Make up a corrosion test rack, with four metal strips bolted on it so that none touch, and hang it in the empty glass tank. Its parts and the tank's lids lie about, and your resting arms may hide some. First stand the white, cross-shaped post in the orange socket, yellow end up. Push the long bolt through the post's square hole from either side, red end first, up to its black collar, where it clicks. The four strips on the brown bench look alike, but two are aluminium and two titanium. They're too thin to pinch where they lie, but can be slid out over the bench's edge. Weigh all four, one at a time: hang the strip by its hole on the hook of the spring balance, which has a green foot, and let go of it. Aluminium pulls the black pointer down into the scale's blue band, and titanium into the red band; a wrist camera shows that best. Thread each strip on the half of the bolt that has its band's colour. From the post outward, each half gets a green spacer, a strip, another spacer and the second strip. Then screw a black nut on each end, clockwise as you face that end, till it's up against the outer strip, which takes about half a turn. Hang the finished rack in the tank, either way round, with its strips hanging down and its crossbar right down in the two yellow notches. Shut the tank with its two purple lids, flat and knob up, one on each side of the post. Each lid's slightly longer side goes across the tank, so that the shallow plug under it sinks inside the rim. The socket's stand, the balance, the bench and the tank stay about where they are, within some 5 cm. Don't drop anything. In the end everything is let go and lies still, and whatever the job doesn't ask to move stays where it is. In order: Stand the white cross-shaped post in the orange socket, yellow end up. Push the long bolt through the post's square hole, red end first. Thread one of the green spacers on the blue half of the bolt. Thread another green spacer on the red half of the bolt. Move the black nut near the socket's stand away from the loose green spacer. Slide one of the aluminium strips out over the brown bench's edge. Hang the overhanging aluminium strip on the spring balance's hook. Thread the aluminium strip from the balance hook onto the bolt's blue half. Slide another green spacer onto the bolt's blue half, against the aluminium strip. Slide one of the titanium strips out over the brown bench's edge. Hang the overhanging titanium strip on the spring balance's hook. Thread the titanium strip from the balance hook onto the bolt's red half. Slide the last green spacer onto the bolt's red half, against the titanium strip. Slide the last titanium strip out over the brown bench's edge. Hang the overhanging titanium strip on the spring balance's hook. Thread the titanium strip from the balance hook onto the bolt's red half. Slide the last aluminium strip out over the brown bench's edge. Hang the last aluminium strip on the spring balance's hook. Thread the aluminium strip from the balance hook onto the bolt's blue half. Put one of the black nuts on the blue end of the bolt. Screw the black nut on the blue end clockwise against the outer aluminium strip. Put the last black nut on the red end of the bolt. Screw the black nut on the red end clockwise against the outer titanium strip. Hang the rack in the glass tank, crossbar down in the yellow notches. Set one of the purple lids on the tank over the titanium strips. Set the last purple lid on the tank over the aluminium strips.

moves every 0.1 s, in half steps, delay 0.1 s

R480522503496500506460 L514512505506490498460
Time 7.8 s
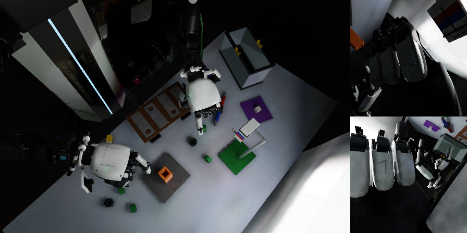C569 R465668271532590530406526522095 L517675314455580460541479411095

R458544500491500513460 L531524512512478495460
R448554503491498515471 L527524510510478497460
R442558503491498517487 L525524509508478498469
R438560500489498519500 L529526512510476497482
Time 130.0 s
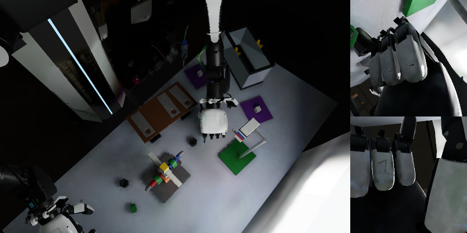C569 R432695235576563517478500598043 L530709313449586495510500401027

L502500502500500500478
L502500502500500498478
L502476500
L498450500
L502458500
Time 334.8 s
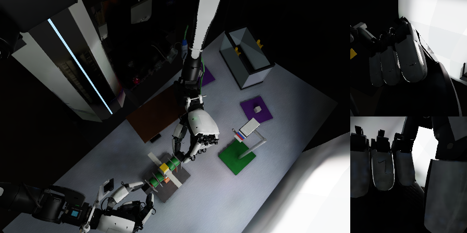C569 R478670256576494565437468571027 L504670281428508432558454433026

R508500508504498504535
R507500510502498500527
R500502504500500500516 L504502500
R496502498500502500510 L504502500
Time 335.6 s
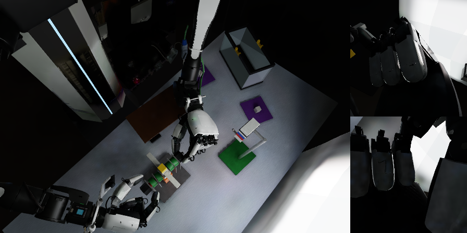C569 R479670258575493566436465569051 L504670281427508432558454433026

R496502496498502502505
R494502494498502502505
R496504496483500487505
R498502500470500472500
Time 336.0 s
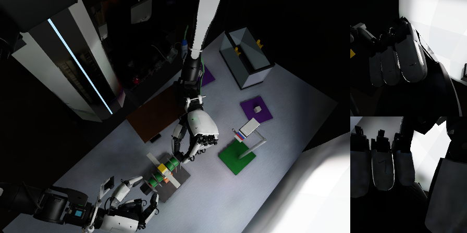C569 R479670256576495565437469571051 L504670281427508432558454433026

R498504504464498466500
R497510510462498466500
R497512512462498464500
R499512514460496462500
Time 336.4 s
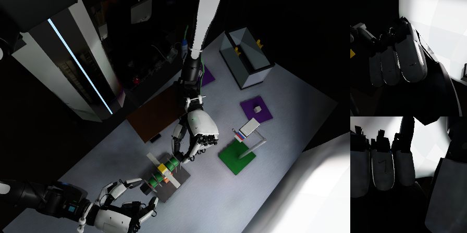C569 R478668255574495567434510575052 L504670281427507432558454433026

R499514512456496458500
R500514508453498455500
R501516510449496451500
R501518514445496447500
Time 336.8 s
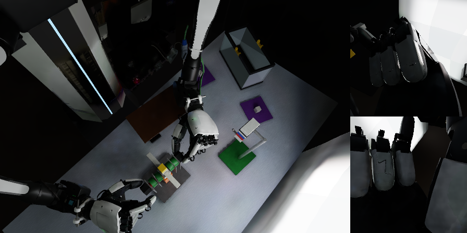C569 R478668255573496569442549565052 L504670281427507432558454433026

R503520514468498468500
R505520514493498490500
R505514510
R502504504
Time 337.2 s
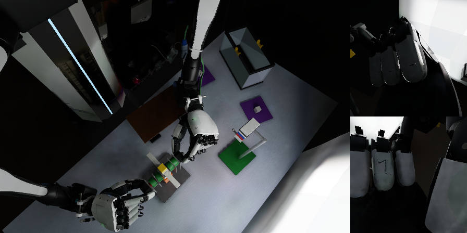C569 R478670257571496570452570552052 L504670281427507432558454433026

hold
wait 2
R498502496500498496500
R494502492500496494500
R496504494498498496476
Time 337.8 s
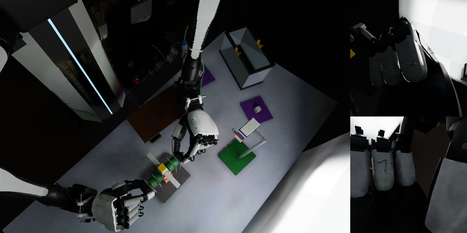C569 R478670256570495571452571552052 L504670281427507432558454433026

R500504498498500500476
R500502502500500500484
R500502502500500500494
hold
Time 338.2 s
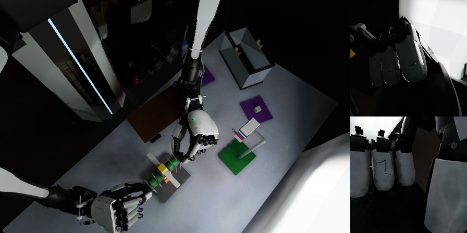C569 R477670256570495571453572551033 L504670281427507432558454433026

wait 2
R500500500500500500484
R500500500500500500484
R500500500500500500491
R500500500500500500491
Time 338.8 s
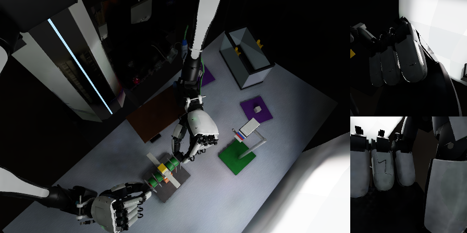C569 R477671256570495571453572551028 L504670281427507432558454433026

R500500500500500500491
R502500504508498508490
R504500506517498515490
R504500506519500519490
R504500506519500519490
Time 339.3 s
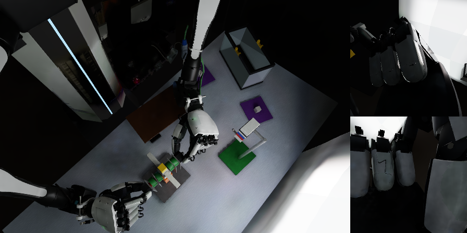C569 R478671256570494571448564557028 L504670281427507432559454433026

R502500506519498519490
R502500508519496519490
R502500508519498521490
R502500508519498521490
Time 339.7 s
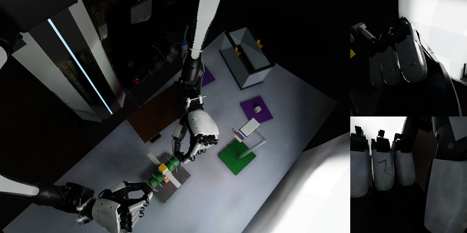C569 R478671256571493570442551563027 L504670281427507432559454433026

R502500508528496526490
R502500508534498534490
R502498508534498536490
R502498508534498534490
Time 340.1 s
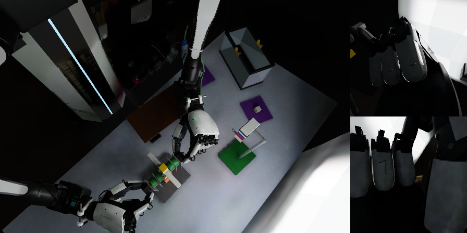C569 R478671256572492569434521572027 L504670281428507431559454433026

R504498508532498532490
R504496506530498530490
R504496506530498530490
R504496506530498528490
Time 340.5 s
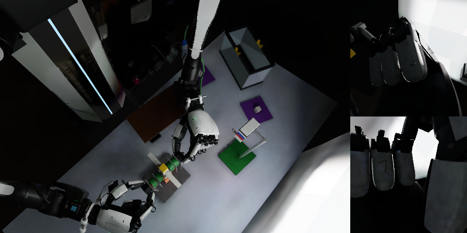C569 R478671256574492567432490573027 L504670281428507431559454433026

R504496508528498526490
R506496506525498525490
R506496506515500513535
R508496504502500504535
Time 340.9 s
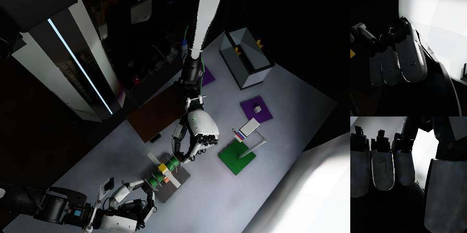C569 R478671257575493566435468569031 L504670281427507432558454433026

R506496508502498500524
R502498504502498500515
R502498500500500500510
R502498500500500500507
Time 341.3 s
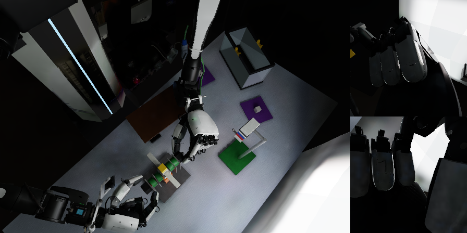C569 R479671258574493567435467568049 L504670281427507432558454433026

R502496500500500498505
R500498500500500500505
R500500500500500500505
R496500494500502500505
R493502490
R493504490498500502500
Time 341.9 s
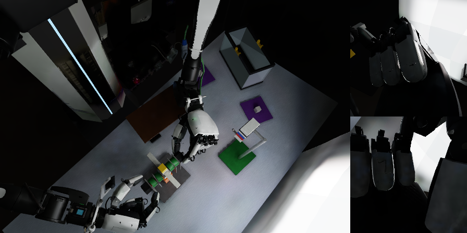C569 R479670258574492567435467569051 L504670281427507432558454433026

R494504494481500489500
R496502494468502474500
R496502500466502464500
R494510508462498464500
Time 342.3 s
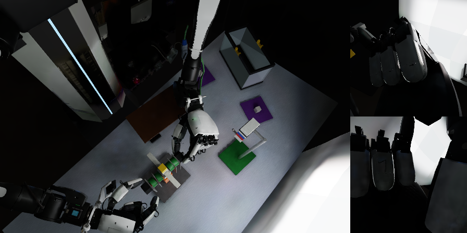C569 R479669255574493567433492574051 L504670281427507432558454433026

R495514512462498464500
R497514510460498462500
R496514506455500456500
R496514506451500455500
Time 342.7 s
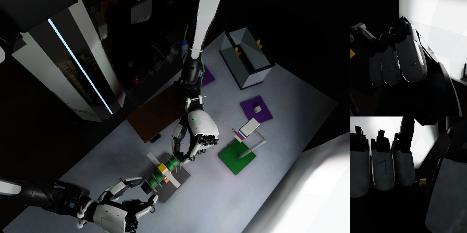C569 R478669256572494569435528570051 L504670281427507432558454433026

R499516510449498451500
R501518512447498447500
R501518510468498468500
R503520510491498490500
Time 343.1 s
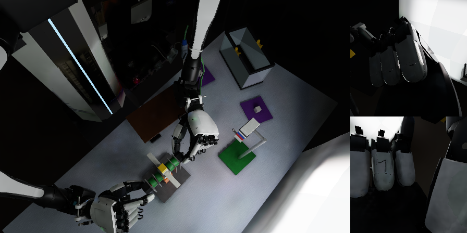C569 R478669255570495571452570553051 L504670281427507432558454433026

R500512506
R498504500
hold
hold
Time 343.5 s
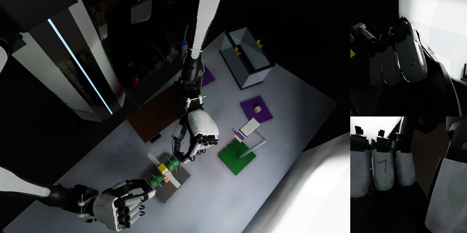C569 R478671257569495572452572551051 L504670281427507432558454433026

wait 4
R500500500500502500476
R502498502500504500476
R500498502500502500469
R500498502500500500479
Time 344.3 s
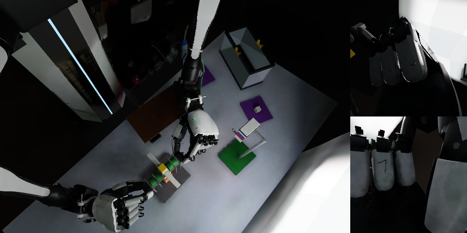C569 R478671257571496571453572551029 L504670281427507432558454433026

R500498502500500500490
R500498502500500500490
R500500500500500500490
R502500502508498508490
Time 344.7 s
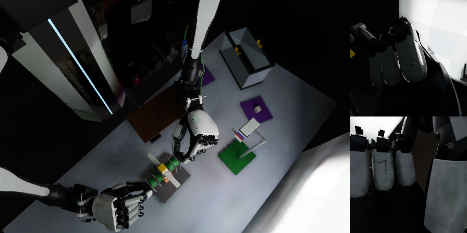C569 R478671257571496571453572551028 L504670281427507432558454433026

R504500504517498515490
R502500506519500517490
R502500506519500519490
R502500506519498519490
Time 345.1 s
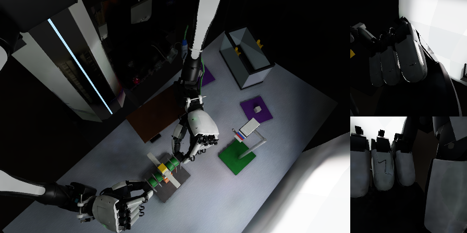C569 R478671257571494570447562558028 L504670281427507432558454433026

R502500506519498519490
R502500508519498519490
R502500508519498519490
R502498508526498527490
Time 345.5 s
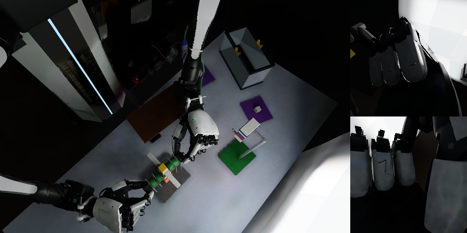C569 R478671257572494569440545566028 L504670281427507432559454433026

R502498508534498532490
R502498508536498534490
R502498506534498534490
R502496506532498532490
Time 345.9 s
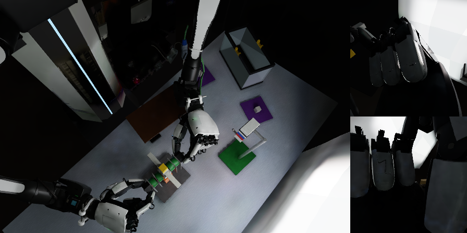C569 R479671257573492568433513574028 L504670281428507431559454433026

R502496506530500530490
R502496504530500528490
R502496504530500526490
R502498502528498526490
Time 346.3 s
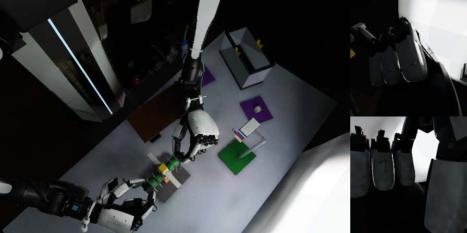C569 R479671257575492566434483573028 L504670281427507432559454433026

R502496502526498527490
R504498500513500515534
R504498500502500506534
R504498502500500500524
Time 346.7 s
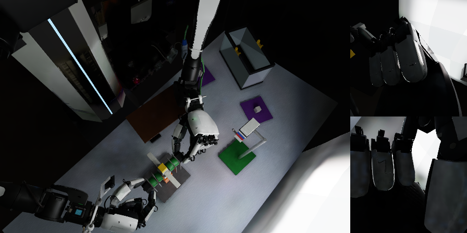C569 R479671257576494565437467570041 L504670281427507432558454433026

R502498502500500500514
R502498502502498500509
R502498502502498500507
R502500500498500500506
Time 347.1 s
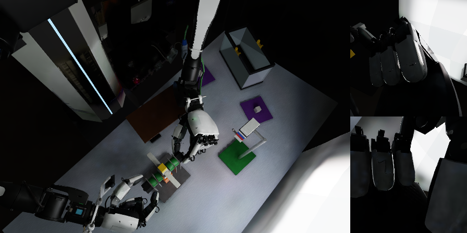C569 R479670258575493566436467569050 L504670281427507432558454433026

R500500500500500500505
R500498502502500500505
R498502496
R496502494
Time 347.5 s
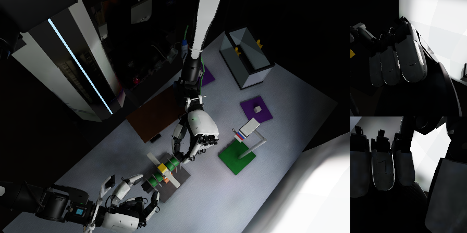C569 R479670258575494566436467570051 L504670281427507432558454433026

R496502494483500487500
R496502494468500472500
R496502502464500464500
R495510510462500466500
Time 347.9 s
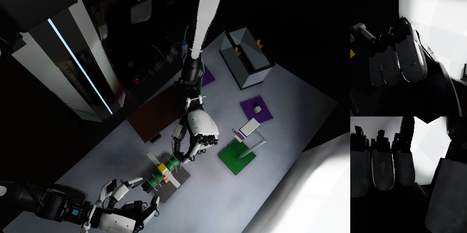C569 R479669255574494566433493574051 L504670281427507432558454433026

R495514512462498464500
R497514512460498462500
R497516510456498458500
R496514508453498455500
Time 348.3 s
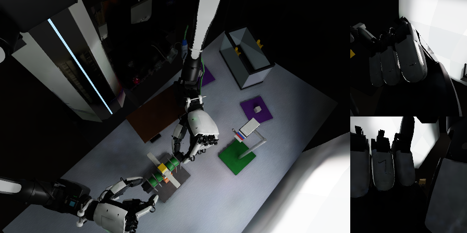C569 R479668256573494568437534570051 L504670281427507432558454433026

R498516508449498451500
R501516510445498449500
R501518512468498468500
R503518512493498488500
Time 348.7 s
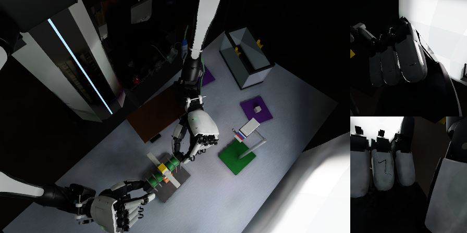C569 R478669256571496570454572552051 L504670281427507432558454433026

R500514506
R498506502
hold
hold
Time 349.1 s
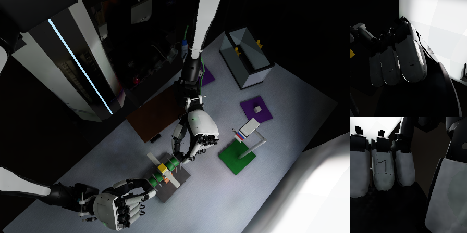C569 R479670257570495571453572552051 L504670281427507432558454433026

hold
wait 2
R502500500500500500476
R502500502500500500476
R502500502500500500469
